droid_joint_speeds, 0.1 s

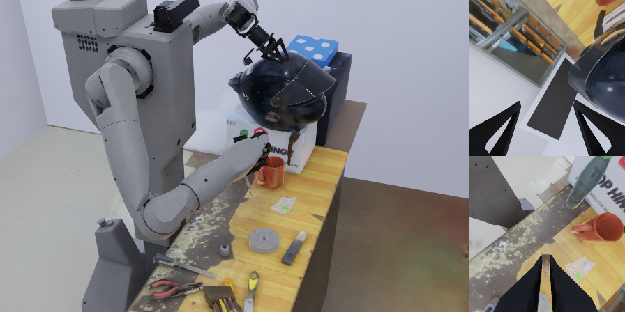R joints -41 -36 66 113 8 -18 85, 344 36 168, -39 36 -85, 66 75 1, 13. L joints 77 77 -55 -149 -30 18 86, 415 223 535, 78 1 -62, -40 78 -49, 89. Camera 855 -1446 1308, -29 77 -56, 94 35 0

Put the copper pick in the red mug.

[0.09, 0.15, -0.16, -0.12, -0.30, -0.26, -0.24, 1.00, 0.00, 0.00, 0.00, 0.00, 0.00, 0.00, 0.00, 0.02]
